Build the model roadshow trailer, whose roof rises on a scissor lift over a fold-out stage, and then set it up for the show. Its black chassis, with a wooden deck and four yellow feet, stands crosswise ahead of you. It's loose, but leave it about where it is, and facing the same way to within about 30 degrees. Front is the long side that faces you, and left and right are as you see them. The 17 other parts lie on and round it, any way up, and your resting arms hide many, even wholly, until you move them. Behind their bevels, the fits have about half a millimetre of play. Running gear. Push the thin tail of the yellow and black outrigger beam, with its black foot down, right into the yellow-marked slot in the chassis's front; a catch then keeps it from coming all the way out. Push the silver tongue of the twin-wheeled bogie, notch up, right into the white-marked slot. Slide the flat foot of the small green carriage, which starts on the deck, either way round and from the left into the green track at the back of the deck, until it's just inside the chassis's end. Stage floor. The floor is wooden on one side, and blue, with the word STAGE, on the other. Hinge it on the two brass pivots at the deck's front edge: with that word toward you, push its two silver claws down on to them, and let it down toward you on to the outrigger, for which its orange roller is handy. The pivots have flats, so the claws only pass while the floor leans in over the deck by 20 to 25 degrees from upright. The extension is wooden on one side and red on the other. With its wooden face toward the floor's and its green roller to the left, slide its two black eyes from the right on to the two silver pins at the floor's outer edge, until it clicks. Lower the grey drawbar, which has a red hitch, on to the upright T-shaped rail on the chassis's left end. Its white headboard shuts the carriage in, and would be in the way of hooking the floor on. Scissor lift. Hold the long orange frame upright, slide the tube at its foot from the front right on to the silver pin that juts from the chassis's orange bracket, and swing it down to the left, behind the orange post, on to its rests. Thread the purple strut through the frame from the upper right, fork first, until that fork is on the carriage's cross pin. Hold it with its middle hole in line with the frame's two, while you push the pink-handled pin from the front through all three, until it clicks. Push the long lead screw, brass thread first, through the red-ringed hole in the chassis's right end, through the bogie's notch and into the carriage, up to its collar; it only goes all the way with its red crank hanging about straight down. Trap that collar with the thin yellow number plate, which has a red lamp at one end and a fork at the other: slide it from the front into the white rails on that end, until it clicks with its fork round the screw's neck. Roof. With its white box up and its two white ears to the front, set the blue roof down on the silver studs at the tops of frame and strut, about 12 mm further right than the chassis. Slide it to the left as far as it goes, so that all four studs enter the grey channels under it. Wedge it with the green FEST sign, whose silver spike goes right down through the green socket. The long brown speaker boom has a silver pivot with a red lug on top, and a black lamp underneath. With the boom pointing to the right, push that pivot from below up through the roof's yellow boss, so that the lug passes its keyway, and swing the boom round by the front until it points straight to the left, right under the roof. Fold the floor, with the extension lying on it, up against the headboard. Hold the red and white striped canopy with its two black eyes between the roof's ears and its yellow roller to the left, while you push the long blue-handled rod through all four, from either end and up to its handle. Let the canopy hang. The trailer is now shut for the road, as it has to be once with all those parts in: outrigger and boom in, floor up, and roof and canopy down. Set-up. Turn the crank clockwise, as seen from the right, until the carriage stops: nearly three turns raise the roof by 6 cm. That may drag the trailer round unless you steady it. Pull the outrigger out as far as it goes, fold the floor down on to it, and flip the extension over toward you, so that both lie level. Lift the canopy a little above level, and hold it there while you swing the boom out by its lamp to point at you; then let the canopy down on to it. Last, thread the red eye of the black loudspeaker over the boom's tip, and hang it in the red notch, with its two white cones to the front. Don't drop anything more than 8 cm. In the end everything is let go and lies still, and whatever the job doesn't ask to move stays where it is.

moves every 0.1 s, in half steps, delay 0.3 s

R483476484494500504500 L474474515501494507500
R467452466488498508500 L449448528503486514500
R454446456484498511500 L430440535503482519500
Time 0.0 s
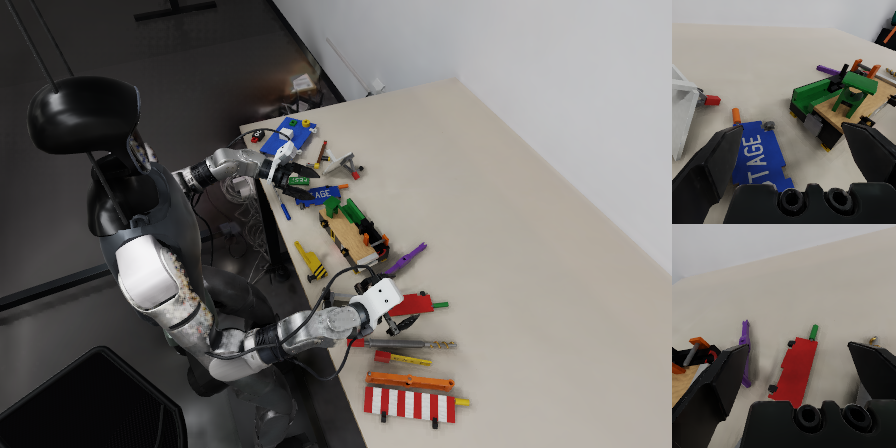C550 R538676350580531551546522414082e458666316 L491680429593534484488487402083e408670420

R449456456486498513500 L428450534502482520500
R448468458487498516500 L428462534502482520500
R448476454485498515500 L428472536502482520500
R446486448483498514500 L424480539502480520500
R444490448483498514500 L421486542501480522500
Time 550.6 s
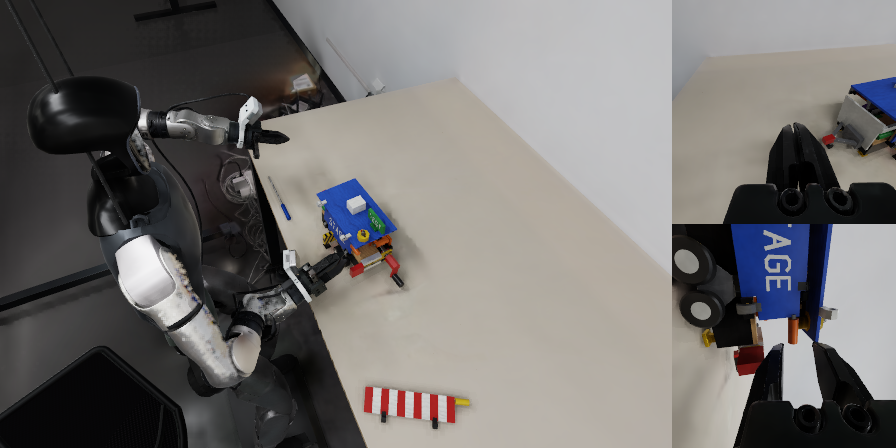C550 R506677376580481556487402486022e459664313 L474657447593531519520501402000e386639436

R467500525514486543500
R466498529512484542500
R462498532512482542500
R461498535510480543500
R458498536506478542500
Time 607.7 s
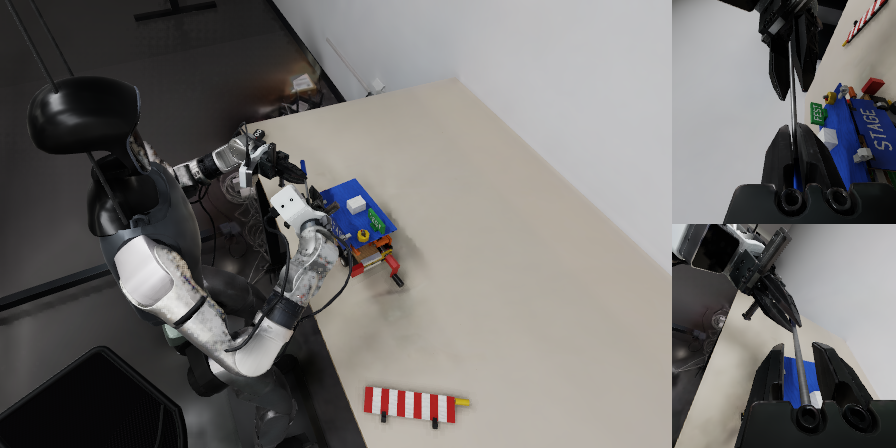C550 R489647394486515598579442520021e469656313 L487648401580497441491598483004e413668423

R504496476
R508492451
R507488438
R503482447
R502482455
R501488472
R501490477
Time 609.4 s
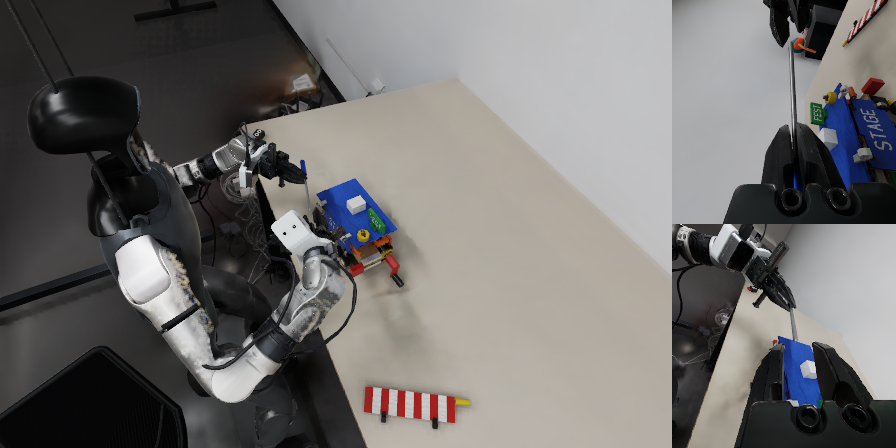C550 R491644376486515598579441520021e464653304 L487648401580497441491598483004e413668423

hold
hold
R515496496507512509538 L499512522499494513497
R531494494516524518538 L500526546500490526497
R541492491520532524525 L497528562498484534497
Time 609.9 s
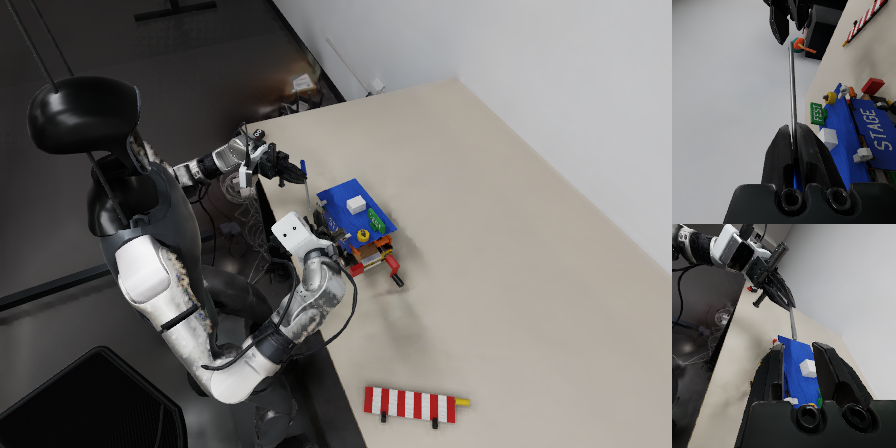C550 R491644375487514598579442519028e463654303 L487648401580498441490598483004e412667424

R543490490522534525506 L497526566496482535497
R545492487522534525500 L493524567495482537497
R547496483520536524500 L490522563496482535497
R547502477518536523500 L486526563495482537497
R546506474517536525500 L484528563493480536497
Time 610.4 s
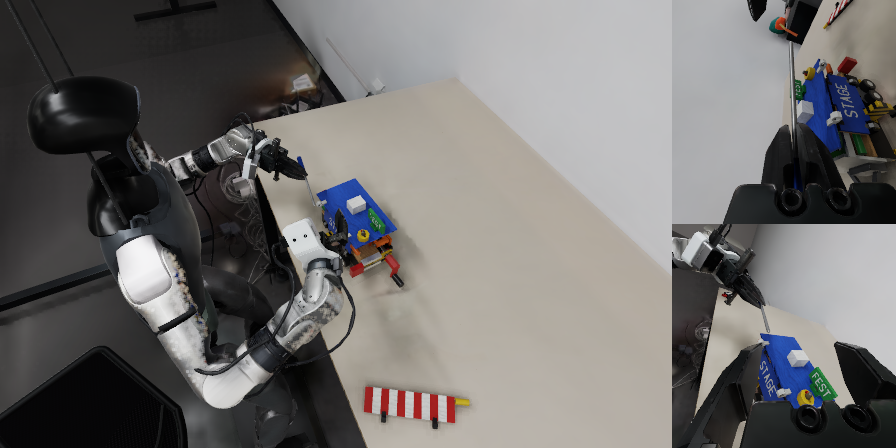C550 R499643373507501600589454495059e460656302 L486654412584518449470594482004e409664427

R546510470517536525500 L480532561493480536497
R546514465516538524500 L478538560493480536497
R543520460514538523500 L476548560493480536497
R542524459513538525500 L475552559494480534497
R539528456511538524500 L482534542497486523497
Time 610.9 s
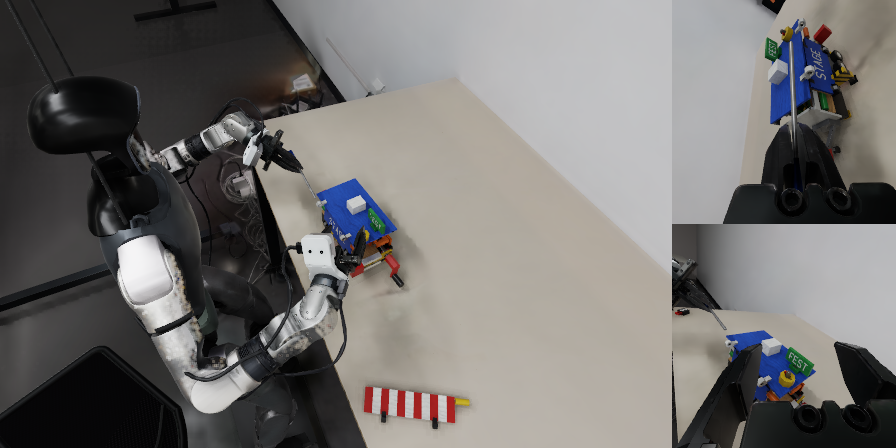C550 R510645367535493593590474464059e455660302 L482661424582540459447581475004e405660431

R536530452511538524500 L492512525498492510497
R533536449509538524500 L500500511
R530540445509538526500 L500496509
R525544443506538527500 L500496509
R521546442504538526500 L500496509
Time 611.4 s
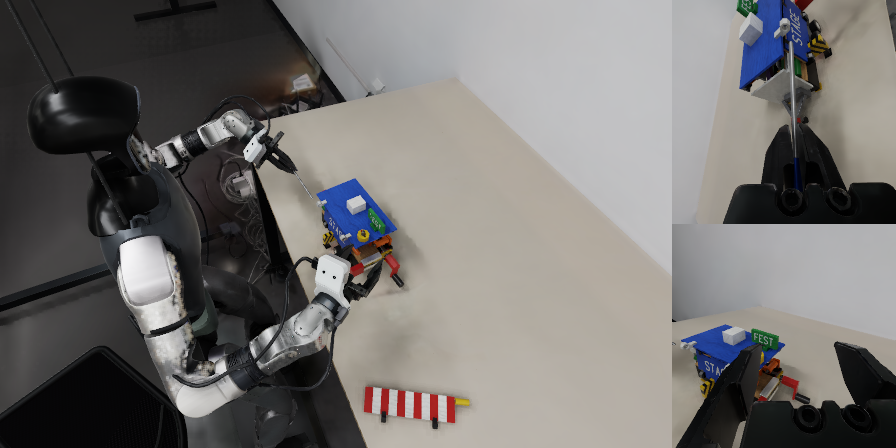C550 R519652356562494578578495437059e449662301 L478668430577552464437571469004e403659432

R515548439504538526500 L501494507
R510552437504538526500 L501496503
R504534460502524516500
R500534461500524515500e482498492
R497540451498528519500e478496490
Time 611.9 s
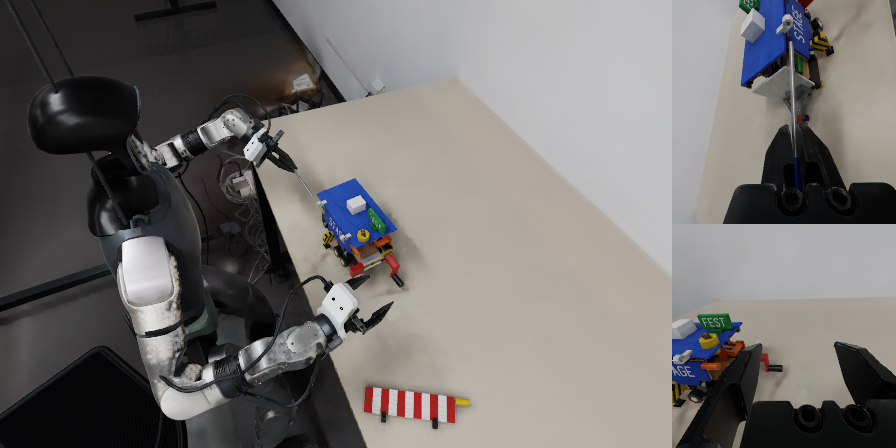C550 R524663342583507556555512417059e443664301 L478668431578552464438572468004e403658432

R495534461499522517500
R493534462499522517500
R490544452498526519500
R490540458499522517500
R486538457499524517500
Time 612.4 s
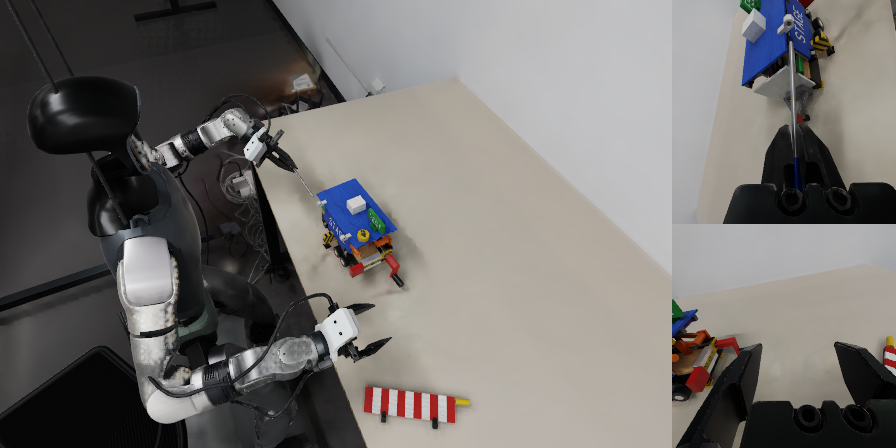C550 R524671332590517540537517409059e438664300 L478668431578552464438571468004e403658432

R481544448498528521500
R480540456497524518500
R477536457495522517500
R473538456495522517500
R472538455497522518500
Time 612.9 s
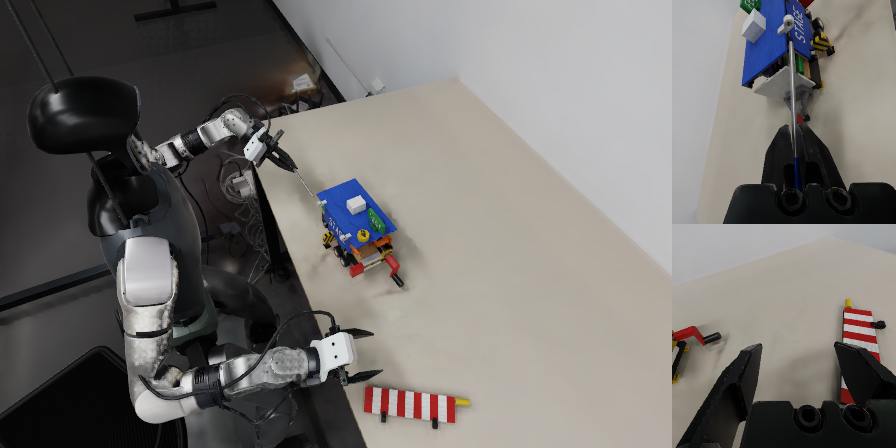C550 R521680321593531520514521403059e434664300 L478668431578552464438572468004e403658432

R481522474497514512500
R483518479496510509500
R482518481496510509500
R481522479496510509500
R483518484497508507500
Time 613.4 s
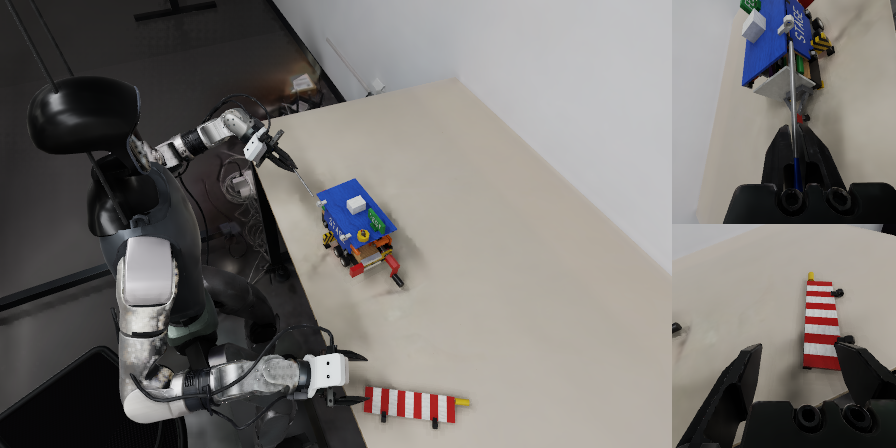C550 R517686313591541507499519402059e430664300 L478668431578552464438572468004e403658432

R487514486497506507500
R487514486497506507500
R488514488497506507500
R486514487498506506500
R487514490498506506500
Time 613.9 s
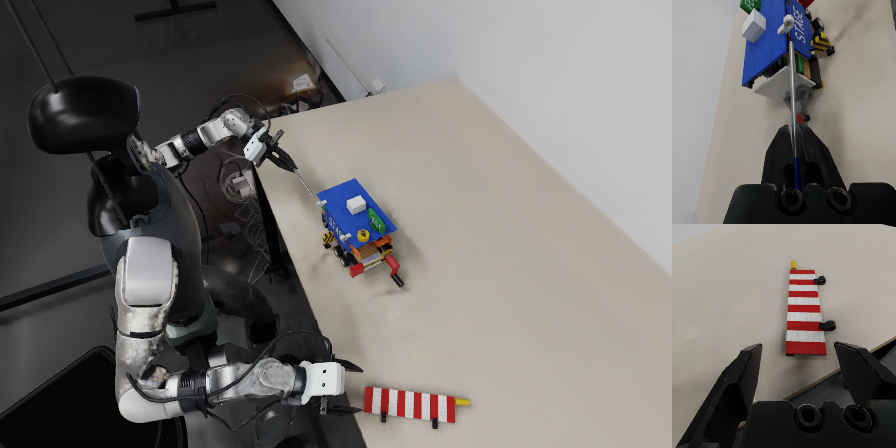C550 R514690309589546501492518402059e429664301 L478668431578552464438572468004e403658432

R488510493498504506500
R493506497
R494504499
R496502500
R496502500
